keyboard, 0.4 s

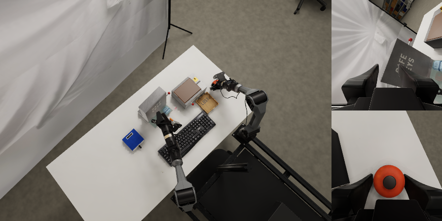R 374 1411 617, -17 89 42, 93 0 38, 70. L -38 1145 311, -33 12 93, 48 88 5, 47. Camera 1434, -1 96 28, 100 1 0

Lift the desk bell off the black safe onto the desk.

R> f3 x7 L> d19 f26 w36 k2 e2 j5 x1
